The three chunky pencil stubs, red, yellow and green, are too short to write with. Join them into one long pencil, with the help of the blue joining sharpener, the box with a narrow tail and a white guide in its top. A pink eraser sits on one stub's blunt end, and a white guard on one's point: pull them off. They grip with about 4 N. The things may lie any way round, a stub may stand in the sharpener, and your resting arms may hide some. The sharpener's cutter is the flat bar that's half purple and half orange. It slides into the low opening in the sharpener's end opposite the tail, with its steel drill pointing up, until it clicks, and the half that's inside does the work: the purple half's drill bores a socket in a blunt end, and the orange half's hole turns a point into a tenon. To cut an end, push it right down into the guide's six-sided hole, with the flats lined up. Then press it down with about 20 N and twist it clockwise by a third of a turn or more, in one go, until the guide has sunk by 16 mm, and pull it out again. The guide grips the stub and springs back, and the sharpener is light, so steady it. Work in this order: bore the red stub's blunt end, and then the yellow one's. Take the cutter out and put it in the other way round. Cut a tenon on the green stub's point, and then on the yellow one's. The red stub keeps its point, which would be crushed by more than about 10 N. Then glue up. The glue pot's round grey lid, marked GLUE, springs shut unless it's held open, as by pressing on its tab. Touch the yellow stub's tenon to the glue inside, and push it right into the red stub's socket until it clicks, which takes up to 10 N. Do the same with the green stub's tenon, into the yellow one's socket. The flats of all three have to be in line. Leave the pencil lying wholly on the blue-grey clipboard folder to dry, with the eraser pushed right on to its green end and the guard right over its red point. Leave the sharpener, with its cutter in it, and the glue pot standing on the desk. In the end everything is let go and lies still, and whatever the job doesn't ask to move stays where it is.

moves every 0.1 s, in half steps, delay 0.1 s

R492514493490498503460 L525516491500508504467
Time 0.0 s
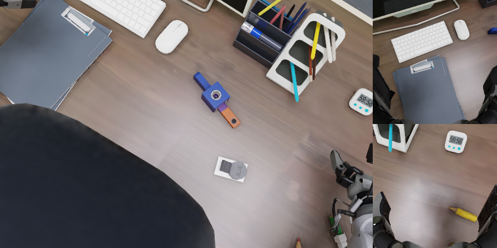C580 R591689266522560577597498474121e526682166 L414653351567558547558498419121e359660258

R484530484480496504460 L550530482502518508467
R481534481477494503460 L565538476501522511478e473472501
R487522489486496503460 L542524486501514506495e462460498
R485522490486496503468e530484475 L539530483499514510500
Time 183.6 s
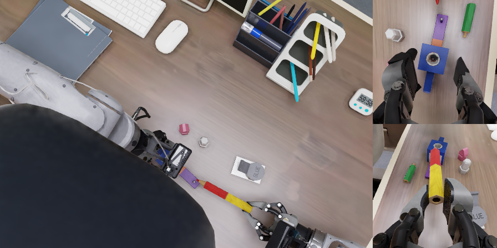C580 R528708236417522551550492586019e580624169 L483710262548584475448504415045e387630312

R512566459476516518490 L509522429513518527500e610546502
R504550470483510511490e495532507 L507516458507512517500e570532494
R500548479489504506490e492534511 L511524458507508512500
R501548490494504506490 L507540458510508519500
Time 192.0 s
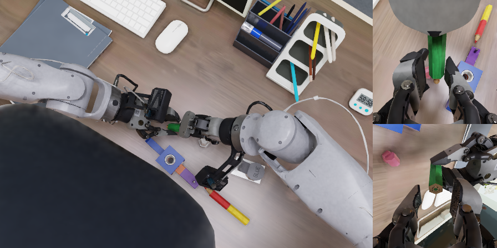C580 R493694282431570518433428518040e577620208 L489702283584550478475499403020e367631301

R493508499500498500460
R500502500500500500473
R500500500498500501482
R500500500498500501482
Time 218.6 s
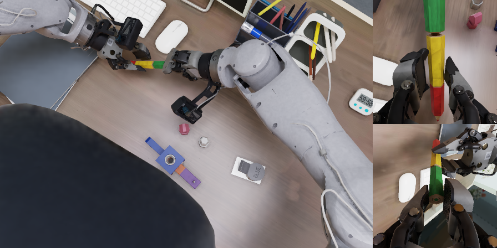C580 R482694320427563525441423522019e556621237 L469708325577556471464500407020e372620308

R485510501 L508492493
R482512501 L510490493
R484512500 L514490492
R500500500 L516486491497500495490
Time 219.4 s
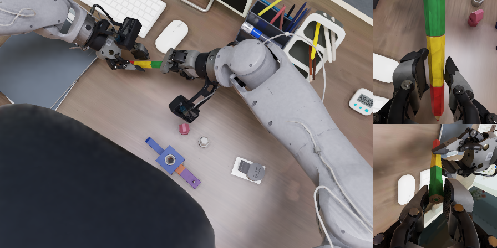C580 R481695321427563525441423522019e554622238 L468709325577557471465500406020e371620307

R496502500500502500530 L516486491
R496502500500502500530 L516486491
R496502497500500500525 L514488492
R500502500500500500507
hold
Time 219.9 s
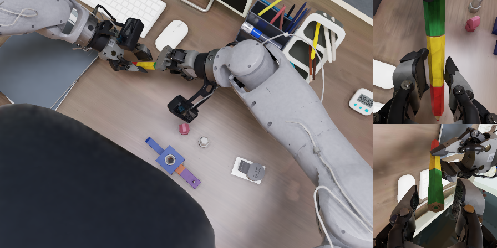C580 R481695321427563526441423522047e555622237 L470707324578555470464500407020e372621308

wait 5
R531478486498502496500
R560454472495506496500
R560464472490518490500
R537490471484526484500
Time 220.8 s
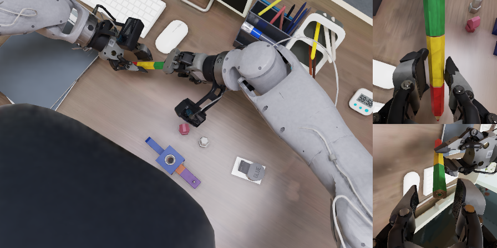C580 R487691317430566527440425527048e559618234 L470707324578555470464500407020e372620308

R510510463482526483500
R504516466482526483500
R502518470481526485500
R498514471482526484500
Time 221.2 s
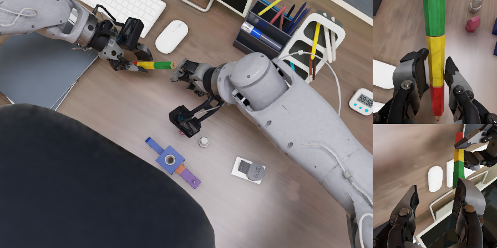C580 R491694311445578529439438549048e563614230 L470707324578555470464500407020e372620308

R498516471482526483500
R496518468480526484500
R494520469481526485500
R494520469482526484500
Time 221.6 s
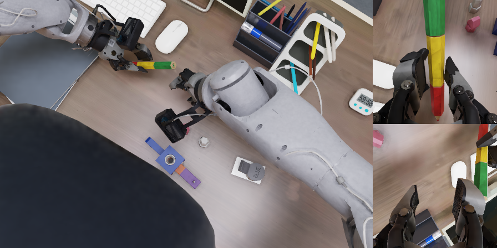C580 R492698305461588527445454570048e563614230 L470707324578555470464500407020e372620308

R494520469482526483500
R492520468480524484500e471472530
R493522470480524484500e463460536
R505524472482526480500
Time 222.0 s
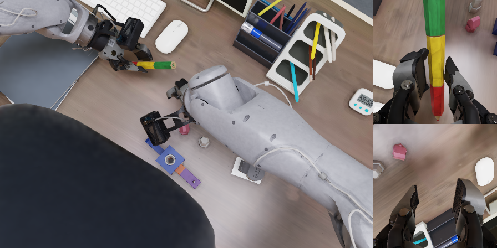C580 R491703298476595520457471585048e559615234 L470707324578555470464500407020e372620308

R504528473482526480500
R501532472481526481500
R499542473482526483500
R502548474482524483500e451506531
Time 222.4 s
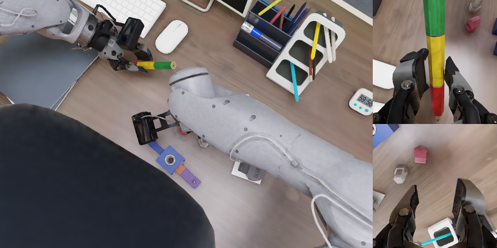C580 R492709292491599509473488595048e551612240 L470707324578555470464500407020e372620308

R500536479487514489500e466502521
R501530493496504493500
R501532497498504496500
R500534496
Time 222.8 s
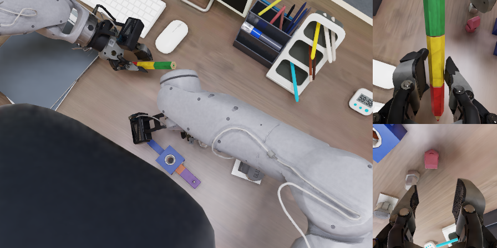C580 R492717289498600503481497598048e545613244 L470707324578555470464500407020e372620308

R500528496497502499500
R501522497
R501518497499502498500
R501516497
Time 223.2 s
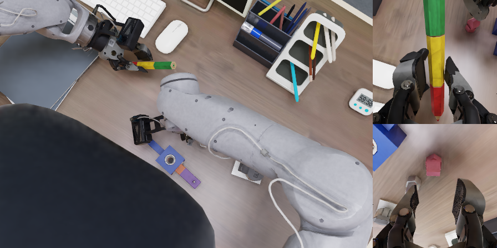C580 R492722289499600501483498599048e544617245 L470707324578555470464500407020e372620308

R501514497
R502514499499502498500
R500514500
R499510498
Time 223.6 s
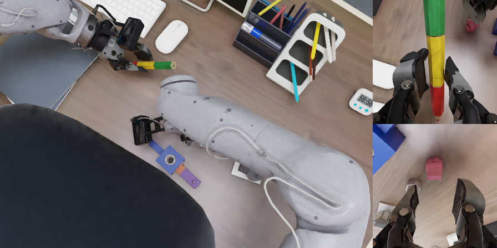C580 R492725288500600501484499599048e543619245 L470707324578555470464500407020e372620308

R499504498
hold
hold
R504518498500504500500
R505538497500508500500
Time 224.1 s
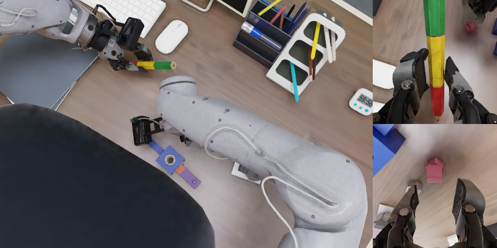C580 R492726288500600501485499599048e543620245 L470707324578555470464500407020e372620308

R504550495
R501552497
R501532497498500501460
R501512497497500499460
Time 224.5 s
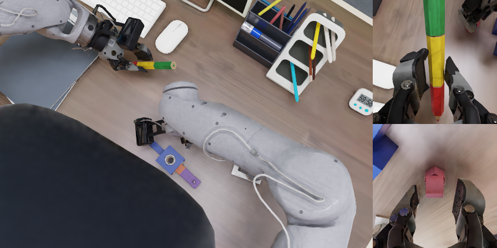C580 R493734288500600501488499599042e541625245 L470707324578555470464500407020e372620308

R500500500500500500464
R500500500500500500477
R500500500500500500477
R500500500500500500477
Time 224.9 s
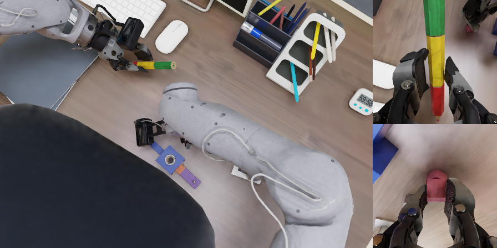C580 R493735288500600501488500599023e541625245 L470707324578555470464500407020e372620308

R500496500
R500494500
R505448497
R511404499501498502490
R515382515510488506490e558440473
R517384523517480511490e566446462
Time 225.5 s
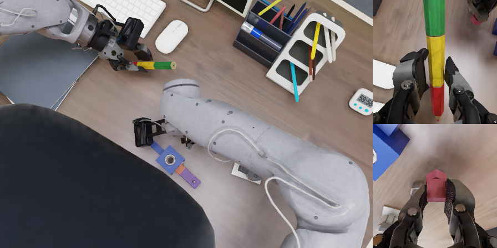C580 R493724287499600501486499599023e545619244 L470707324578555470464500407020e372620308

R514404526520476516490
R514418531520472516490
R513436529520472516490
R512444530521472518490
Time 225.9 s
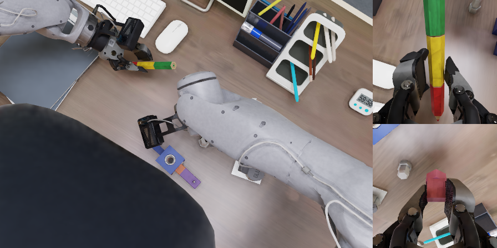C580 R495707292487598513468484593023e556611236 L470707324578555470464500407020e372620308

R512452530519472519490
R512456530519474519490e528474469
R511460528518474517490e521464475
R519462531521472514490
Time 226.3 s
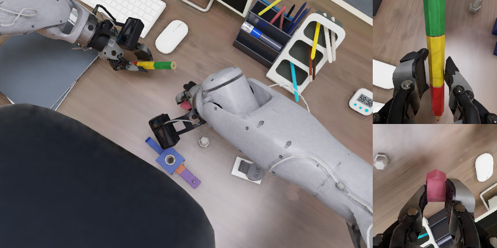C580 R496697298470593522453466581023e564610229 L470707324578555470464500407020e372620308

R517464532522472515490
R516466530520474516490
R514466531519474515490e507484487
R515466533519474515490e503488494
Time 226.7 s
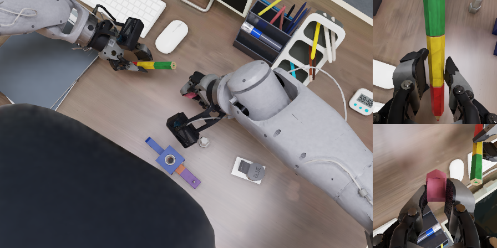C580 R497690303454584527442448563023e567607226 L470707324578555470464500407020e372620308

R515466533519472515490
R515468533520472516490
R510472535520474516490
R505478534520474516490
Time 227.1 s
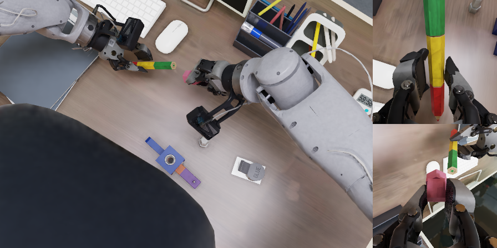C580 R499683310438574527438433541023e567606226 L470707324578555470464500407020e372620308

R492494527513482511490
R485506519507492505490
R479510511504494503490
R483508511504494503490
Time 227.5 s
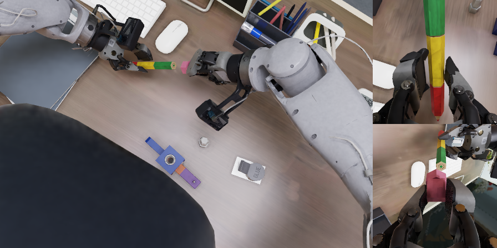C580 R497682314430567525439426528023e564609229 L470707324578555470464500407020e372620308

R488504511504496503490
R489504508502496504490
R489504508
R487506509504498503490
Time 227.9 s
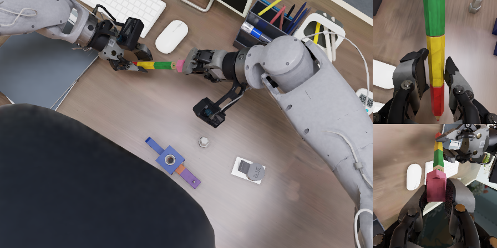C580 R495684316428566524439425525023e563611231 L470707324578555470464500407020e372620308

R489502506
R495500503
R500498504
R500498504
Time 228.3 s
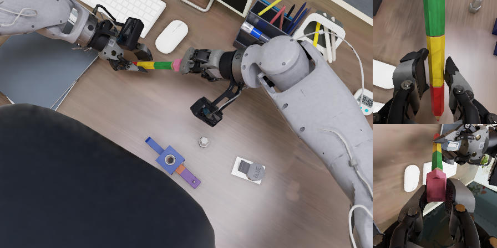C580 R493685316428565524440424524023e562613232 L470707324578555470464500407020e372620308

hold
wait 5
R496502500
R491506500497502499490
R488510499495504498490
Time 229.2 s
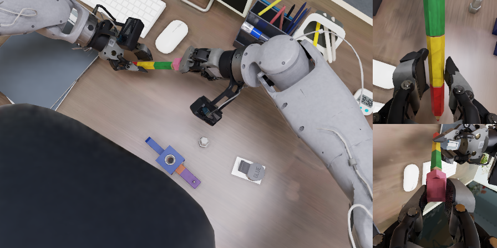C580 R493685317428565525440424524023e561613232 L470707324578555470464500407020e372620308

R488510499496504500490
R487510500
R486512503
R484514504
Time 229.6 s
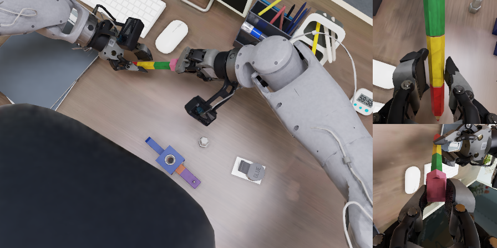C580 R490687317428565525440424526023e560614233 L470707324578555470464500407020e372620308

R484514504
R486514503
R483516502 L505496497
R481516503 L509494495
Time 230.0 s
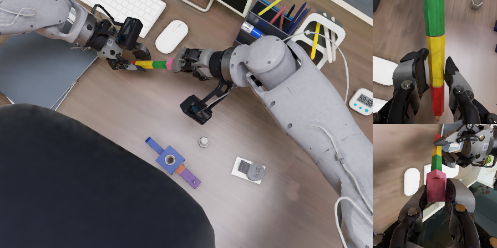C580 R488689318428565525440424527023e559615235 L468708325577556471465500406020e371620308

R480516502 L512490493
R484512500 L510490493
R486512499 L511490492
R484514500 L513488491
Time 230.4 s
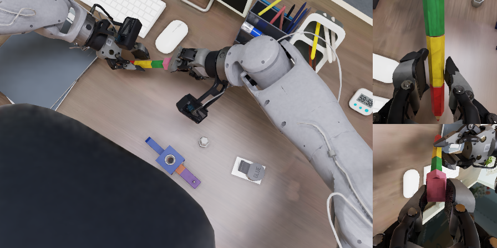C580 R486690319428565525440424527023e557616236 L468709325577557471465500406020e371620307

R482514501 L516486491497502495490
R485512497 L519484490497502495490
R487510493 L521482489496502493490
R487508493 L522480486498502492490
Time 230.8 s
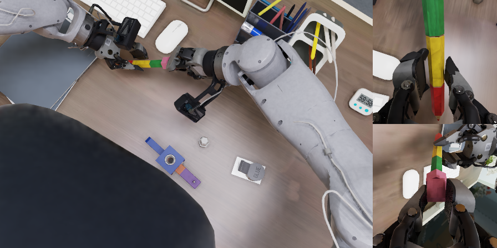C580 R486692320429565526440424527023e556617236 L467710326576558472466500406020e371620307

R489506492 L522480486498504492490
R489506492 L522480486496504493490
R489506492 L523480488496504493490
R490506494 L526480488496502493490
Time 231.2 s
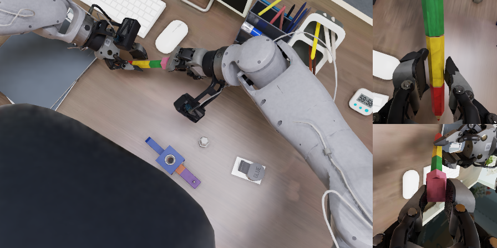C580 R485692320429565526440424527023e556617236 L466710326576558472466500406020e371620307

R490506494 L524478489498502492490
R490506494 L524478489498502492490
R490506494 L523480488498502492490
R490506494 L523480488498504492490
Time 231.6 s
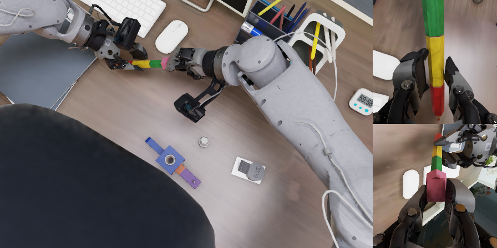C580 R486692320429565526440424527023e556617237 L467710326577558472466500406020e371620307

R489506492 L523480488496504493490
R489506492 L523480488496502493490
R490506494 L523478488496502493490
R490506494 L523478488498502492490
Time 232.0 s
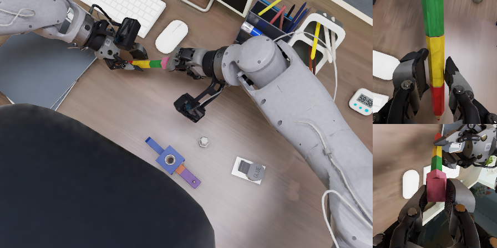C580 R485692320429565526440424527023e556617237 L467710326576558472466500406020e371620307

R490506494 L523478488498504492490
R490506494 L523480488496504493490
R490506494 L523480488496504493490
R490506494 L526478488498502492490
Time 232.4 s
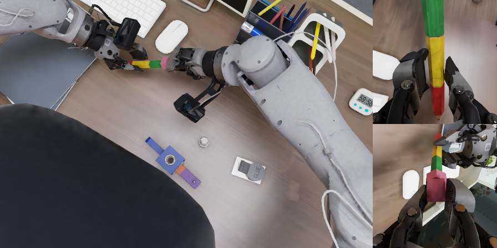C580 R485692320429565525440424527023e556617237 L466710326576558472465500406020e371620307

R490506494 L524478489498502492490
R490506494 L523478488498502492490
R490506494 L525478487496502493490
R490506494 L525478487496502493490
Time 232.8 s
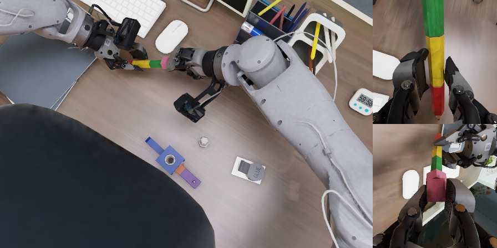C580 R485692320429565526440424527023e556617237 L466710326577558472466500406020e371620307

R490506494 L525480487496504493490
R490506494497500499530 L523480488498504492490
R490506494497500499530 L524478489498504492490
R489506492498498501525 L522480490498502492490
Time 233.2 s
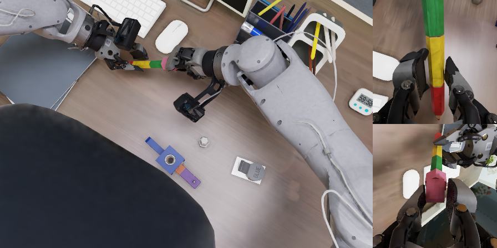C580 R485692320429565525440425527036e556617237 L468709325577556471465500406020e371620307

R498504496500500500507
hold
hold
R504502498
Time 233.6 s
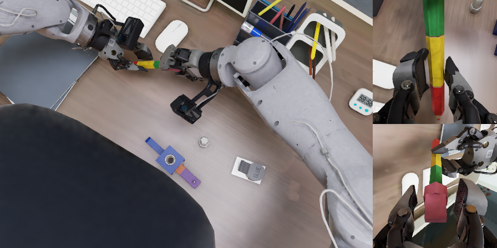C580 R483692319428565525440424527052e556618237 L470707324578554470465500406020e372620308

R504502498
hold
hold
R527486490499500498500
R549468480498502496500
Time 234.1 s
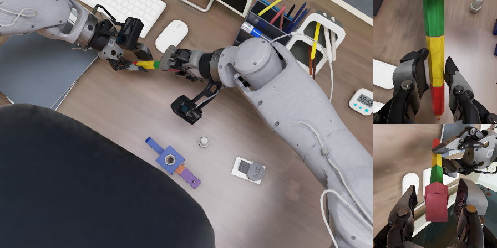C580 R484692319428565525440424527052e557617236 L470707324578554470465500406020e372620308

R564458479497504495500
R552486462490508482500 L498500496506500515490
R540514449485512472500 L495498496512500530490
R523530437483512468500 L500486496514502534490
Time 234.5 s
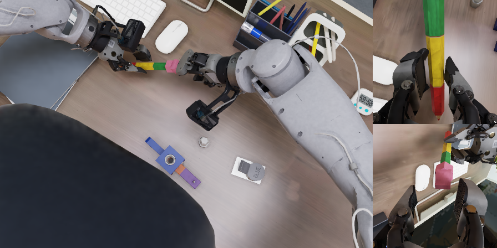C580 R495689313436573524435432534052e562610231 L469708324574561472465499406020e371619308

R520532441483512468500 L501486497514502534490
R517534439483512468500 L501488497514502534490
R518536440483512468500e501490497 L500488496515502535490
R515536440481512469500e496494505 L499488494515502535490
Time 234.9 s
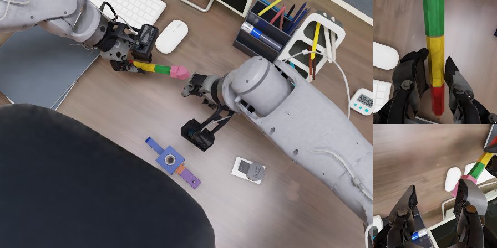C580 R500696301458589520426454548052e564605229 L467707323555581479465499406020e371615308

R514534442481512469500 L501488493514502534490
R511538441483510468500 L503492496489462526490
R513542440483510468500 L505494497467422518490
R511552444483510473500e465492532 L498500501463416516490e492520493
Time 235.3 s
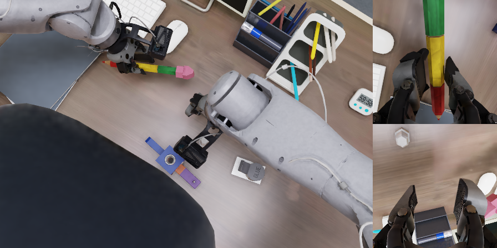C580 R505704290481598511423479560052e562604231 L467705322540590485485490402020e375613311

R506556451485508476500e459490538 L498500501468428513490e489524492
R512550464488506477500 L500500500473440508490
R505546477493504488500 L498500501479452507490
R501544488e471500522 L498500501483464507490
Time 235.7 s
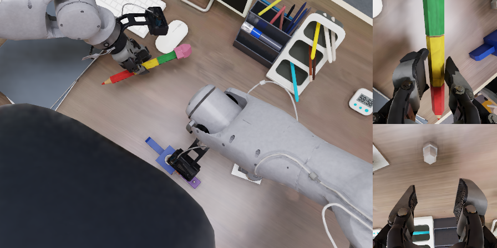C580 R507713281497600502425496566052e556604236 L467705322540590485536469412020e374615310

R500538491496500497500e468488524 L500500500487472505490
R505526497497500495500 L501500502491476505490
R502522499 L501500502493482504490
R501520497e473486517 L502498499494486501490
